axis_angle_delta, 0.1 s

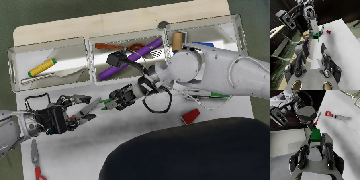R 301 85 198, -24 87 -44, 34 -34 -87, 34. L 300 144 198, 13 -98 -14, -94 -7 -34, 39. Camera 187 34 1117, 16 -2 -99, -15 -99 0

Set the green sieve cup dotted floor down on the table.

right position: 0.0 0.0 0.0; rotation: 0.48 0.63 -0.61 0.2; gripper: 0.0
left position: -0.2 -0.1 -0.1; rotation: 0.15 0.79 -0.59 0.4; gripper: 4.0
